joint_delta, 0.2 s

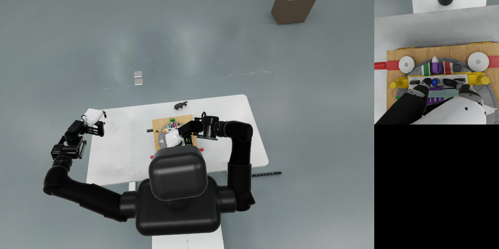R joints 116 -11 -33 87 -88 -2 26, 323 4 112, -5 -16 -99, 2 99 -16, 20, tips -3 145 196, -3 168 211, -20 118 166, -41 123 160, -62 131 156. L joints -92 68 26 -68 80 2 -17, 511 415 175, 27 -24 -93, 92 -20 32, 26, tips 13 119 201, 14 166 216, 27 115 170, 49 119 164, 70 124 158. Camera -108 -35 1151, 49 -3 -87, -8 -100 -1

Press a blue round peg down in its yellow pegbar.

R517489505525508509492506t500500500i500500500m500500500 L500500500500500500500504t500500500r500500500
